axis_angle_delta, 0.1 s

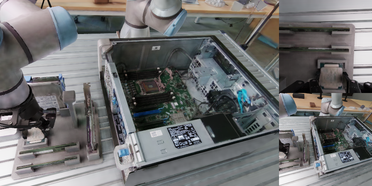R 448 -415 27, 0 0 -100, -5 -100 0, 44. Camera 724 -273 496, -59 30 -75, 29 95 15

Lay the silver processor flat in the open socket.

position: 0.0 0.0 0.5; rotation: -0.75 -0.55 -0.37 0.1; gripper: 0.4
